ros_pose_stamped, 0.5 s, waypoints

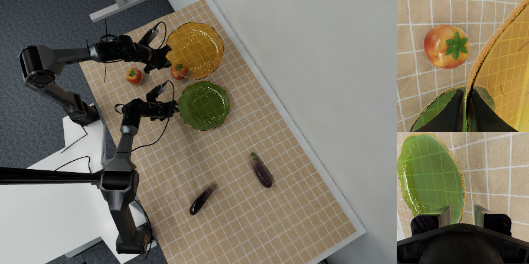R 355 105 78, 57 -5 -82, -82 10 -57, 35. L 426 272 172, 56 0 -83, 83 0 56, 3. Camera 312 -214 942, 11 21 -97, 88 -47 0
right_pose: {position: {x: 0.3549, y: 0.1046, z: 0.0775}, orientation: {x: -0.636, y: 0.712, z: -0.216, w: 0.205}}
right_gripper: {position: 0.0352}
left_pose: {position: {x: 0.4263, y: 0.2723, z: 0.1724}, orientation: {x: 0.675, y: 0.678, z: 0.207, w: 0.204}}
left_gripper: {position: 0.0034}

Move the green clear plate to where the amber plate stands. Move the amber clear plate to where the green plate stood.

right_pose: {position: {x: 0.2963, y: -0.0158, z: 0.1516}, orientation: {x: -0.599, y: 0.745, z: -0.226, w: 0.185}}
right_gripper: {position: 0.0361}
left_pose: {position: {x: 0.4424, y: 0.1224, z: 0.1378}, orientation: {x: 0.812, y: 0.510, z: 0.147, w: 0.243}}
left_gripper: {position: 0.0000}
